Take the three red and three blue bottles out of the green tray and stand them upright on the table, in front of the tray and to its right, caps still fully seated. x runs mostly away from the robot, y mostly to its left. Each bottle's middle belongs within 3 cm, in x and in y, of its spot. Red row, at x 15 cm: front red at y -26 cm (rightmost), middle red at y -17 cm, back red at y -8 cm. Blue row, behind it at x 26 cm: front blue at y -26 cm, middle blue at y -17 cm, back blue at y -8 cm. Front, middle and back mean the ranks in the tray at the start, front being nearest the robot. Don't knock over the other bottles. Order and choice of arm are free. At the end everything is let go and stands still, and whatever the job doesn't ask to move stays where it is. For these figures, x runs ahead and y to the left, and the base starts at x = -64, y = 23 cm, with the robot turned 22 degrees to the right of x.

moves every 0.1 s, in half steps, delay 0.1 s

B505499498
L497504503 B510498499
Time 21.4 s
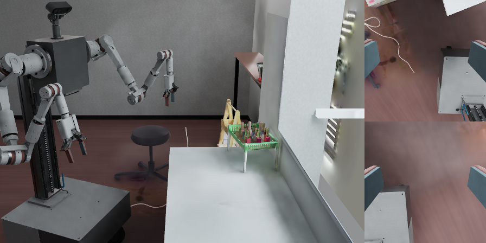C520 R386677611522597490458500409079e323672615 L481673796501600502463502407078e434660818 E500539

L497504503 B514496498
B517495498
B518494498
B518495498
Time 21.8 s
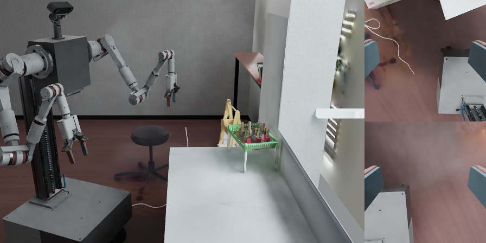C520 R389677608522597490458500409079e325672613 L484673793501600502463502407078e437660816 E500539

B519495499
B519495499
B519494499
B519494498
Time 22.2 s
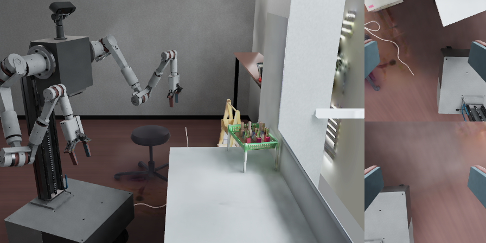C520 R393677605522597490458500409079e329672610 L489673789501600502463502407078e441660812 E500539

B518494498
B518494498
B518495498
B518495498
